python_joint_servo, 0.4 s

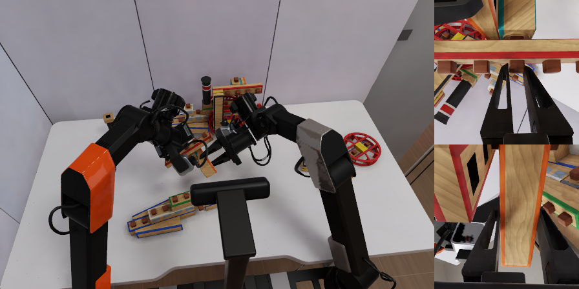R joints 31 123 -106 41 62 59, 307 22 151, -26 88 -41, -35 -48 -81, 31. L joints -35 113 -113 55 -2 127, 363 79 159, 41 -33 -85, -22 87 -44, 13. Camera -175 45 830, 62 -7 -78, -11 -99 0
right.servo_j([0.533, 2.154, -1.852, 0.713, 1.078, 1.037])
right.gripper.move(0.031)
left.servo_j([-0.612, 1.966, -1.971, 0.964, -0.028, 2.221])
left.gripper.move(0.013)

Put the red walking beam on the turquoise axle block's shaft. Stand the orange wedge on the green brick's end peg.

right.servo_j([0.535, 2.149, -1.855, 0.687, 1.087, 1.042])
right.gripper.move(0.000)
left.servo_j([-0.629, 1.947, -1.897, 0.908, -0.019, 2.208])
left.gripper.move(0.000)
